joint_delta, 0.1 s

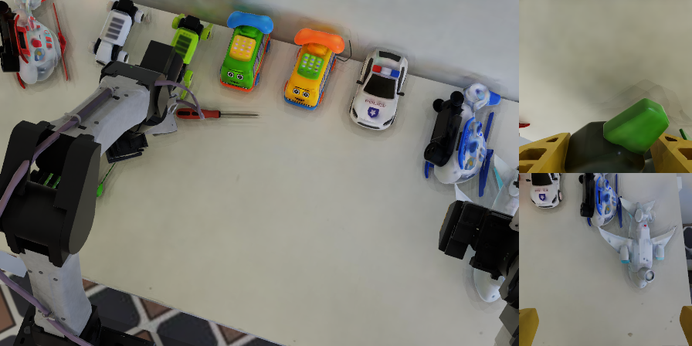R joints -14 76 98 -84 -6 -10, 272 -274 325, 48 0 -88, -2 -100 -2, 94. L joints -1 115 72 -51 -31 51, 342 314 32, -5 52 -85, -80 -53 -28, 51. Camera 42 -46 1061, 28 9 -95, 29 -96 0

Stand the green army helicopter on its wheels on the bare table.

L503498497502500505498
